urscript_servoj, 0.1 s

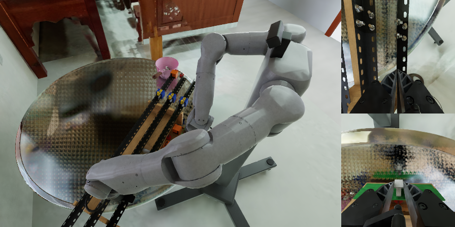R joints -7 -106 -39 -86 -8 22 55, 280 136 36, 27 0 -96, 1 100 1, 18. L joints -11 -31 61 -55 -32 -18 -55, 389 527 103, -1 -6 -100, -100 -2 1, 2. Camera 120 640 940, 26 -56 -78, -91 -42 0
servoj([-0.1157, -1.8490, -0.6857, -1.4926, -0.1330, 0.3796, 0.9582]) # right
rq_move(199) # right
servoj([-0.1981, -0.5454, 1.0606, -0.9521, -0.5556, -0.3152, -0.9590]) # left
rq_move(249) # left

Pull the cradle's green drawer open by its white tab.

servoj([-0.1230, -1.8618, -0.6832, -1.5460, -0.1313, 0.4392, 0.9703]) # right
rq_move(255) # right
rq_move(255) # left
